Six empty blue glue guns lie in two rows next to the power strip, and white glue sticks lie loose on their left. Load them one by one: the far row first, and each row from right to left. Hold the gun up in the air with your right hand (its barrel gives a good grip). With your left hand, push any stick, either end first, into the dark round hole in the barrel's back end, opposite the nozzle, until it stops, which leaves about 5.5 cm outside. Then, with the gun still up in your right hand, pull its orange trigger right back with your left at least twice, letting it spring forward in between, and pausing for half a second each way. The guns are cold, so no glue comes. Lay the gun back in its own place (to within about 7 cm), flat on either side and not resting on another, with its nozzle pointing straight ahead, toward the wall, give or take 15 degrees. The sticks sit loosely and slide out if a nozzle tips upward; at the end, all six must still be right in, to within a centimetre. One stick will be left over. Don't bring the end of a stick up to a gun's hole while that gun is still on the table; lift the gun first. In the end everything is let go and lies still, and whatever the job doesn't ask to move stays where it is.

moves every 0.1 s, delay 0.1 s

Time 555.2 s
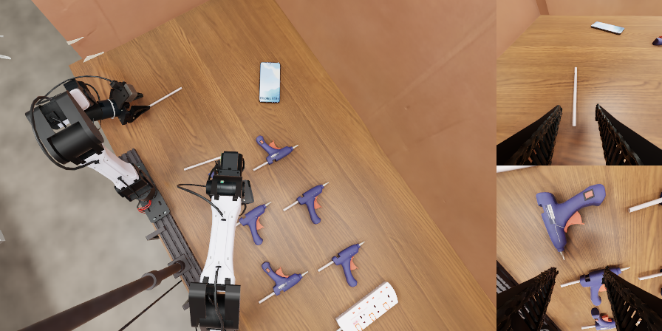C578 R491729277501600502596498527062 L417732359572555543553498415045

R485508502496486501500
R485508501496487501500
R484507501497487501500
R486508500497491501500
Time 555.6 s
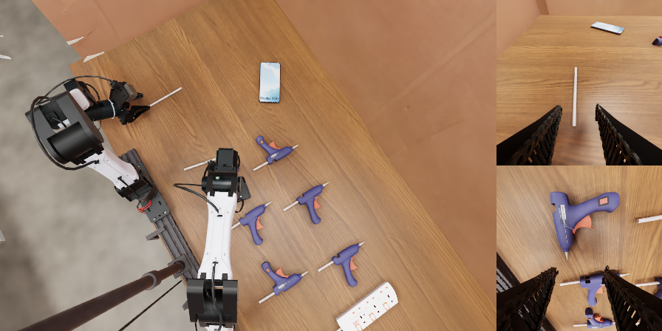C578 R489729278501600501593498538062 L417732359572555543553498415045

R489508500497494501500
R492508499497496501500
R492508499498497501500
R492508498498497501500
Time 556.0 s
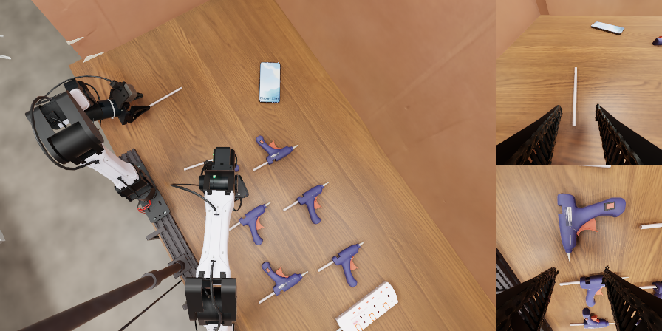C578 R488729278501600500592499540062 L417732359572555543553498415045

R493508498498498501500
R494508497498498501500
R496507497
R498504498
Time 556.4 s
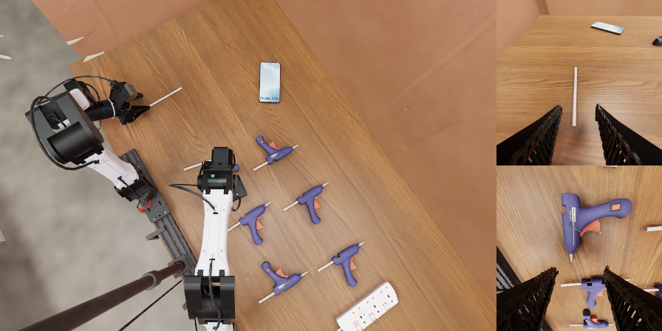C578 R487730278501600499591500542062 L417732359572555543553498415045

R499504498
R499503498
R500503498
R500503498
R500502499
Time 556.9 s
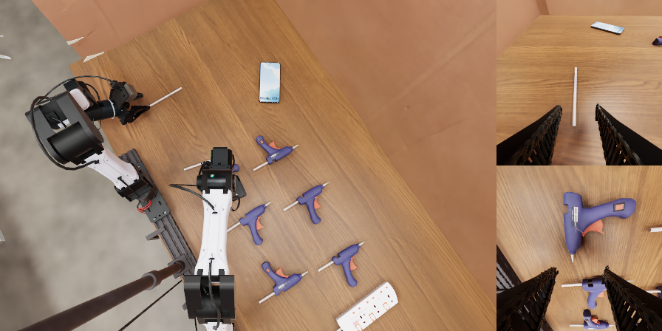C578 R486731277500600499591500542062 L417732359572555543553498415045

hold
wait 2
R496508504500501500500
R492515509499502500500
R488526511499504500500
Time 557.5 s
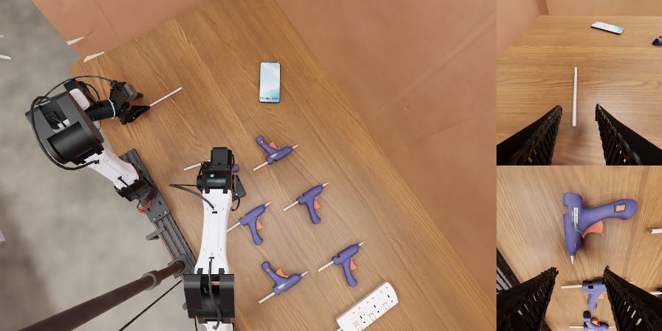C578 R485735278500600497590501543062 L417732359572555543553498415045

R487531514500506500500
R492526512501506499500
R497523505500505499500
R501516502500504499500
